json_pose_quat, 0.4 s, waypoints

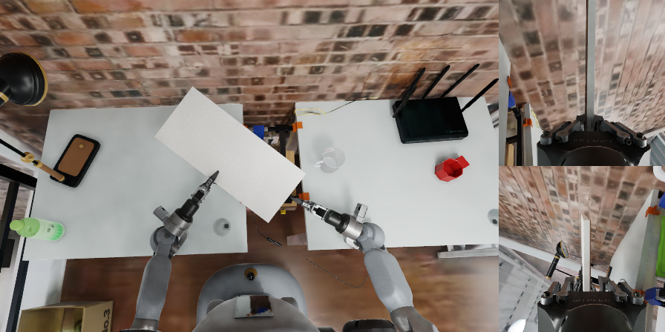R 376 -157 128, 45 88 17, 32 2 -95, 38. L 469 104 160, 73 -64 26, -34 0 94, 12. Camera 168 5 1148, 31 -1 -95, -4 -100 0
{"right": {"position": [0.376, -0.157, 0.128], "rotation": [0.710, -0.642, 0.063, -0.283], "gripper": 0.038}, "left": {"position": [0.469, 0.104, 0.160], "rotation": [0.681, 0.578, 0.185, 0.409], "gripper": 0.012}}

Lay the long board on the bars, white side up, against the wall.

{"right": {"position": [0.405, -0.113, 0.138], "rotation": [0.706, -0.650, 0.039, -0.278]}, "left": {"rotation": [0.681, 0.578, 0.186, 0.410], "gripper": 0.000}}
